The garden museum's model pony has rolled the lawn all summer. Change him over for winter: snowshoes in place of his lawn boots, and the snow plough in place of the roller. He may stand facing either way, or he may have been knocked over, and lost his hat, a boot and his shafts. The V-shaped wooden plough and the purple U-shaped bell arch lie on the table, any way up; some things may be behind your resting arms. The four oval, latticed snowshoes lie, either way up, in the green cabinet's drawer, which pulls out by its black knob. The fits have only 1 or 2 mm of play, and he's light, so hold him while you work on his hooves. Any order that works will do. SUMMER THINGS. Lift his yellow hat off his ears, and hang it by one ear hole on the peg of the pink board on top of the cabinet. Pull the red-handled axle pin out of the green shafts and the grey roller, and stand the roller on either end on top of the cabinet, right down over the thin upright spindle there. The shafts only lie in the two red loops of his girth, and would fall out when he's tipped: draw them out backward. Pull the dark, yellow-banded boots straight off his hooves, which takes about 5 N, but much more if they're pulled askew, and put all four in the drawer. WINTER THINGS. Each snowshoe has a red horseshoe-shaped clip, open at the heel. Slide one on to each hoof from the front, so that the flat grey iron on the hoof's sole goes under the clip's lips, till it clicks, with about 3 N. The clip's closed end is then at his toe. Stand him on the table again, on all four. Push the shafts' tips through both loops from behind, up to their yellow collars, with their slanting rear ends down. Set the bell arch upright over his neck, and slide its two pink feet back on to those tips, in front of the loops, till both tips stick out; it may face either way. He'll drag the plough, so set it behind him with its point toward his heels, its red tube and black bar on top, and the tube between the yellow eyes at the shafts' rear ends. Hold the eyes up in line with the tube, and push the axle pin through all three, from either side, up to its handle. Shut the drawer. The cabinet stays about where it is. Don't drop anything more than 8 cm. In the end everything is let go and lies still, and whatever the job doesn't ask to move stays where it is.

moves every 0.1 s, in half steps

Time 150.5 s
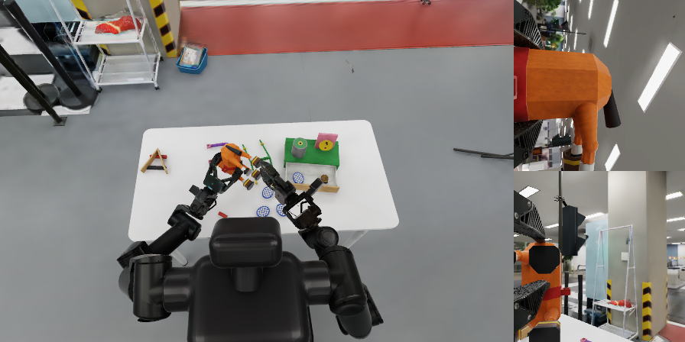C562 R501742389437500578500600500052e577759262 L481752407556460573579500439072e406754296

R483500517
R489500511
R496500506
Re512498507
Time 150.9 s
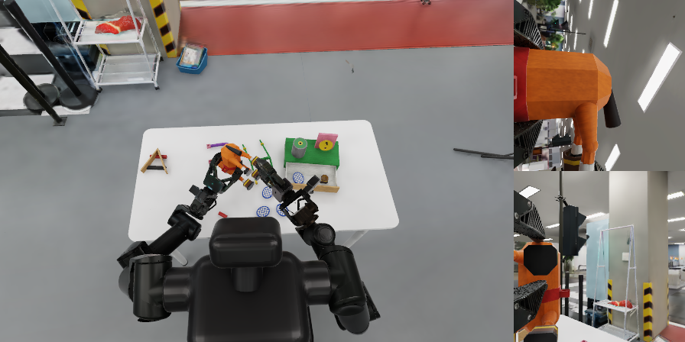C562 R499742391437500578500600500052e576760265 L481752407556460573579500439072e406754296

R500502500500500498460e514496505
R498500498500500498460
R498498500500500498460
R500500500500500500466
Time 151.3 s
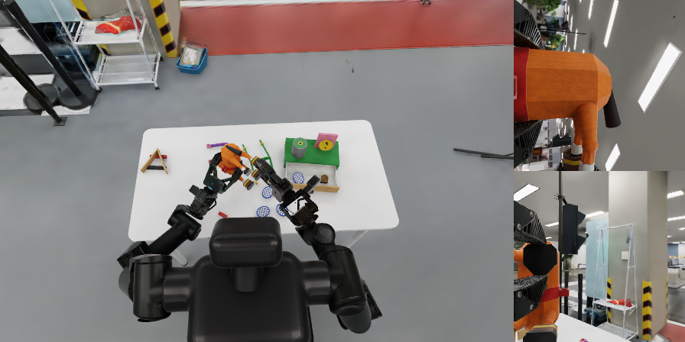C562 R499743392437501578501600500035e577759265 L481752407556460573579500439072e406754296

R500500500500500500466
R500500500500500500466
R506500494
R511500491
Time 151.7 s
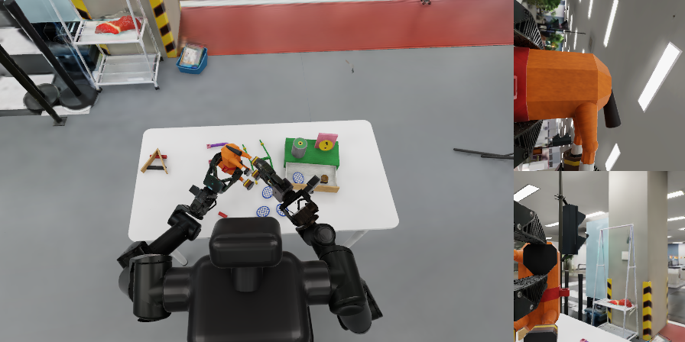C562 R500743391437501578501600500035e578759264 L482752407556460572579500439072e406754296

R521498485
R527494482 L494500504
R521496487 L490502507
R515494487
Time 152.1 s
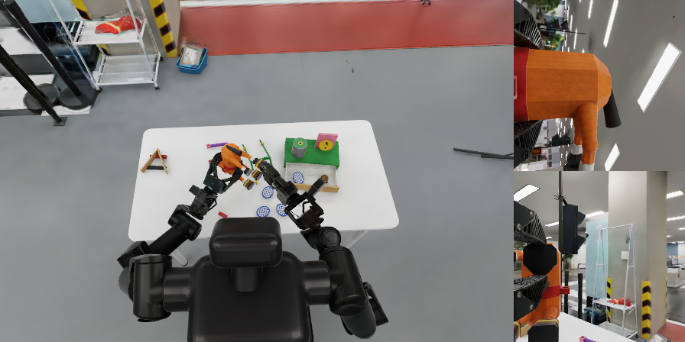C562 R504742388437501578501600500035e581757261 L481752407556460573579500439072e406754296

R515488487
R517488489
R515492491
R510494493
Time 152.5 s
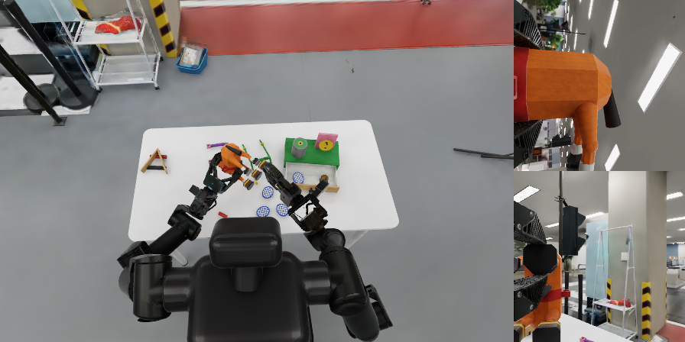C562 R506740386437500578501600500035e583756259 L481752407556460573579500439072e406754296

R513490491
R515484491
R510490495
R504496498
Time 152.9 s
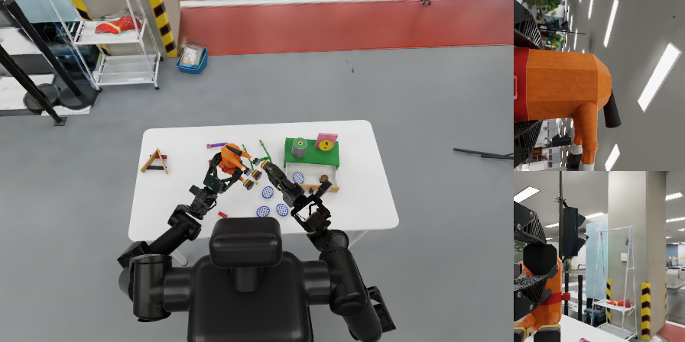C562 R508738385437500578501600500035e585754258 L481752407556460573579500439072e406754296

hold
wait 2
R510512503497496492490
R520524507495494484490
R537536516492494473490
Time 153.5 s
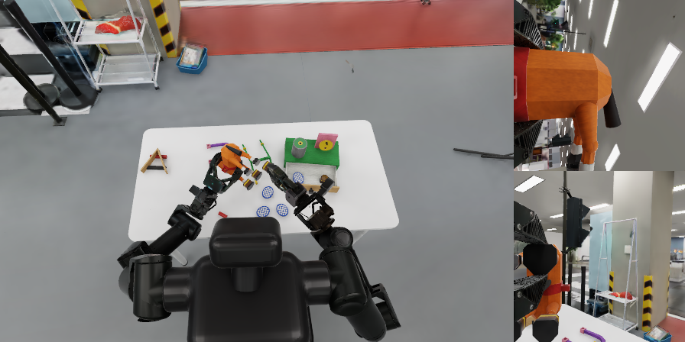C562 R511742385435508575509600497035e589752260 L481753407556460573579500439072e406754296

R543544517488492469490
R551546521490490465490
R553548521488488465490
R555550523488490465490
